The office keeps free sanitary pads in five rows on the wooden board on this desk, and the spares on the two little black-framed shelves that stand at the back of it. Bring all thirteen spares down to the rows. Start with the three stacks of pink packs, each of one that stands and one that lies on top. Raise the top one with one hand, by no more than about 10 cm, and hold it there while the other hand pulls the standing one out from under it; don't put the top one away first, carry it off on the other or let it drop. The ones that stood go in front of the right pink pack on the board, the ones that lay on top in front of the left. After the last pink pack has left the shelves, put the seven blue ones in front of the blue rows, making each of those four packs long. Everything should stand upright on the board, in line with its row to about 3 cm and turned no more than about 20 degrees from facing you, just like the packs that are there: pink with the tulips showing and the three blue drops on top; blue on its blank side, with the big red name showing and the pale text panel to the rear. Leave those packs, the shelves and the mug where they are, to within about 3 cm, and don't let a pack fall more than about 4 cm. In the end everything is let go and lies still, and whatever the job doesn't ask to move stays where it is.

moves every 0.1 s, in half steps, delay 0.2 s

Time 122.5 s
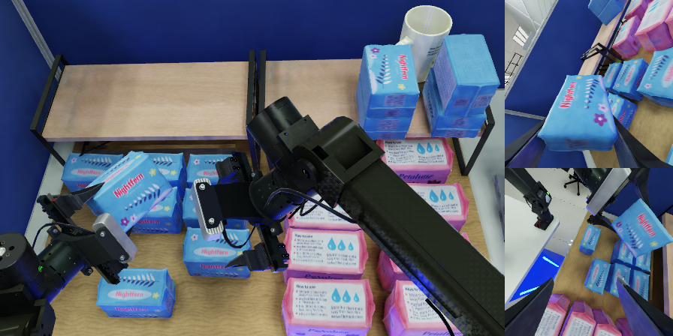C557 R478658318431572491472485595088 L441665337549520585535584459077

L587528409552568563490
L572524424545558550490
L557518439536548538490
L530512466519528521490
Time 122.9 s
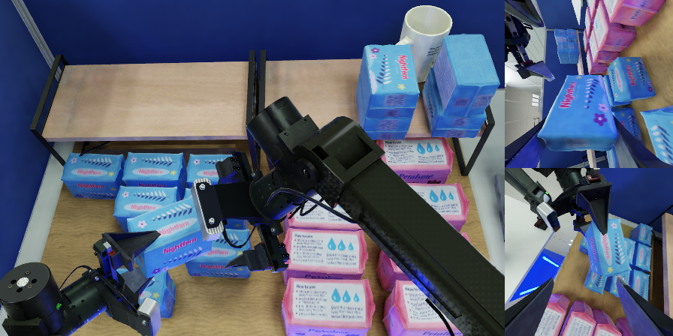C557 R478658318431572491472485595088 L457669321570522568487597482077

L513506483506514508490
L504502494500506502490
L504502494
L506500494
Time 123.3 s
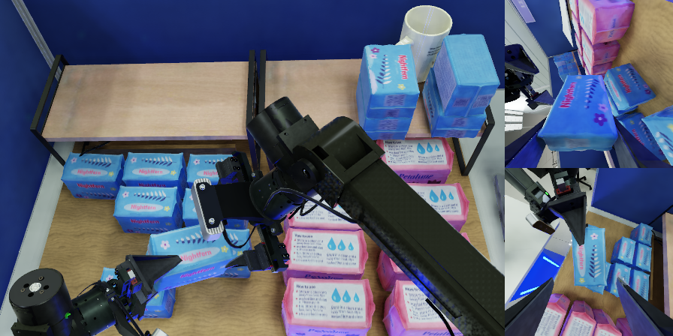C557 R478658318432572491472486595088 L463672314578525558468595502077

L506498496
L502498496
L502500498
hold
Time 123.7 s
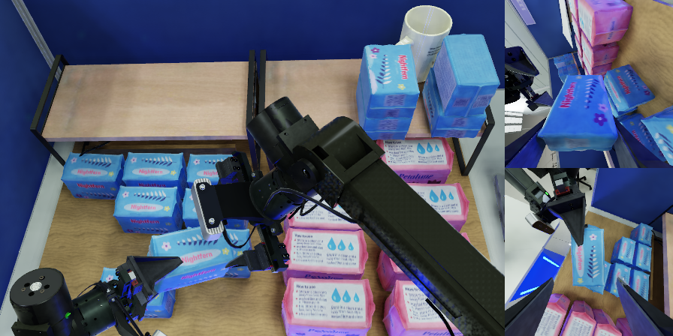C557 R478658318432572491472486595088 L463672313578525557468595502077

hold
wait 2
R482512499498498498500
R464524498498494496500
R454536495498496496500
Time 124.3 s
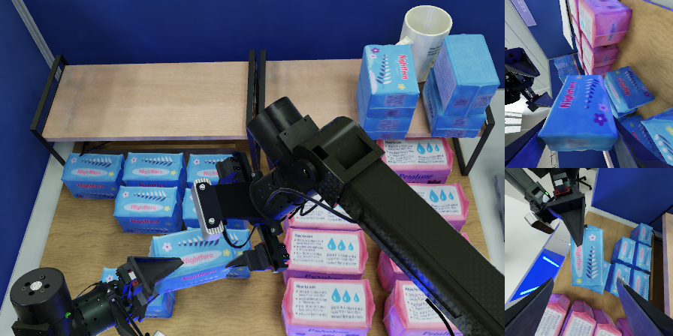C557 R478658318432572491472486595088 L464672313579525556469595502077

R457538492
R462532498
R466532502
R474526503
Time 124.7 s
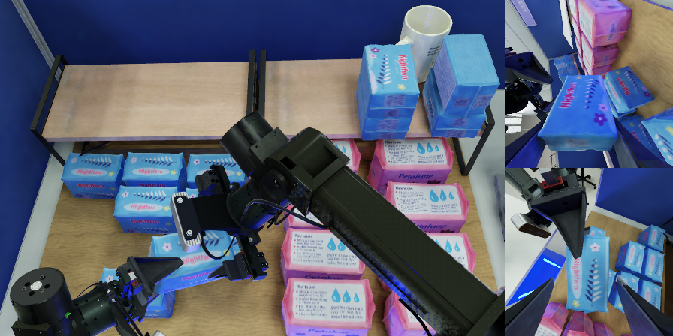C557 R470665316433573487469488594088 L464672313579525556469595502077

R478520505
R484512505
R490508505
R494504504504502500460
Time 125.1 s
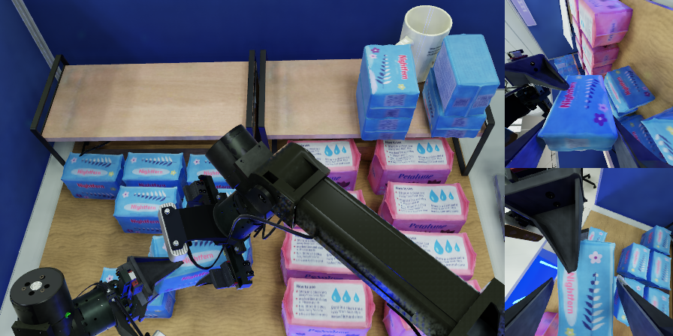C557 R466670316433573487469488594088 L464672313579525556469595502077

R496502504504502500460
R498500504502502500460
R498498504502502500460
R498498504502502500460
